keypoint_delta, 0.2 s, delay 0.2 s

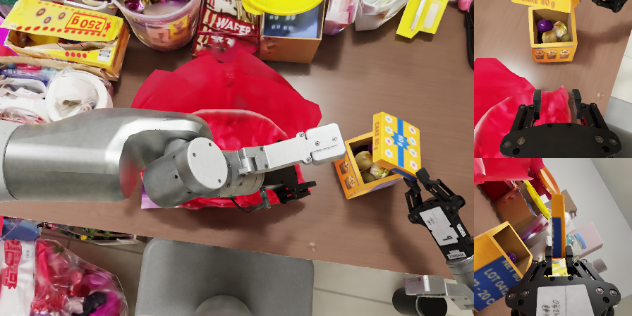R 301 712 133, -50 -14 85, 46 -88 13, 16. L 116 696 143, 65 74 18, 26 0 -97, 39. Camera 865, 2 97 23, 100 -2 0

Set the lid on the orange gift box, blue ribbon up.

R539506517456521458423544449 L500500500499500505501500496
